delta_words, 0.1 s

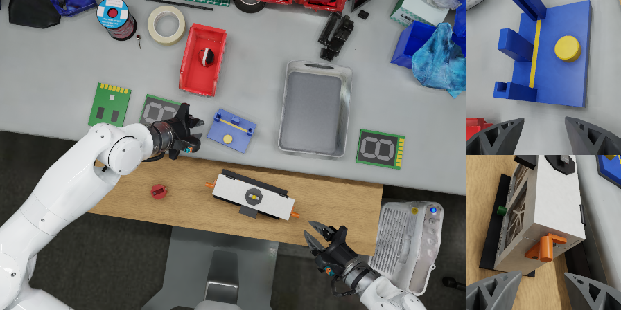R 213 959 -149, -52 65 55, 29 -47 83, 29. L -88 931 127, 52 81 27, -27 45 -85, 29. Camera 1004, 0 100 6, 100 0 0

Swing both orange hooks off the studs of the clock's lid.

R right 0 close 1 L left 15 down 18 near 64 tipnear 2 cw 4 tipright 7 close 1
